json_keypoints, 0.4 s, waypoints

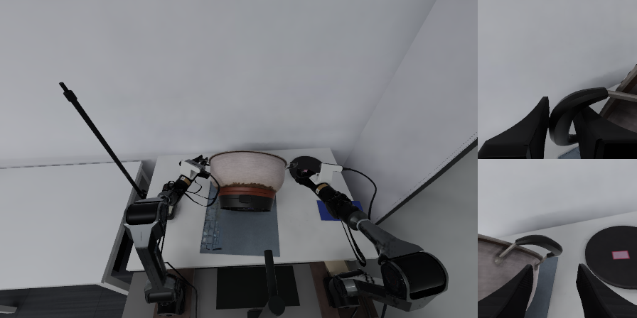R 381 -221 205, 90 20 -39, 7 -95 -32, 41. L 496 204 179, 87 -48 -3, -48 -87 -8, 22. Camera -122 44 891, 65 0 -76, -3 -100 -2
{"right": {"points": [273.1, -244.7, 252.1, 378.9, -192.0, 215.2, 383.2, -249.8, 195.6]}, "left": {"points": [391.5, 262.5, 182.5, 486.3, 186.2, 177.7, 506.6, 222.5, 181.1]}}

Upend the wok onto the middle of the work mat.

{"right": {"points": [305.9, -245.3, 189.1, 413.8, -184.9, 181.0, 429.7, -244.5, 183.0]}, "left": {"points": [391.7, 261.7, 183.2, 491.5, 194.4, 180.6, 501.3, 211.8, 182.0]}}
